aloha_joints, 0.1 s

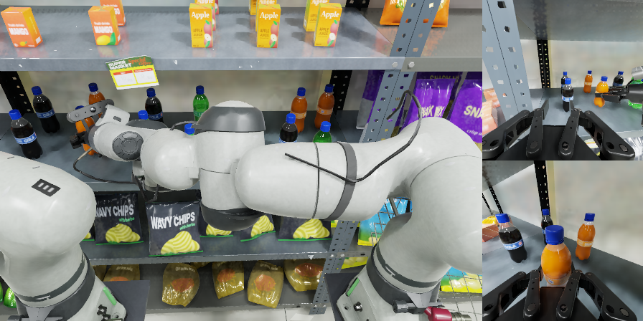R joints -97 -92 120 -64 2 197 67, 554 435 72, 72 58 -37, 62 -78 0, 55. L joints -23 -89 114 -152 13 171 99, 377 655 154, 98 -11 -18, -11 -99 0, 49. Camera -328 13 690, 76 -5 -64, -5 -100 2
[-0.405, -1.557, 1.996, -2.646, 0.235, 2.988, 1.722, 0.56, -1.689, -1.603, 2.098, -1.116, 0.033, 3.431, 1.177, 0.62]

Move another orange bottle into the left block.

[-0.420, -1.557, 1.998, -2.654, 0.235, 3.012, 1.721, 0.57, -1.705, -1.592, 2.119, -1.112, 0.006, 3.438, 1.172, 1.00]
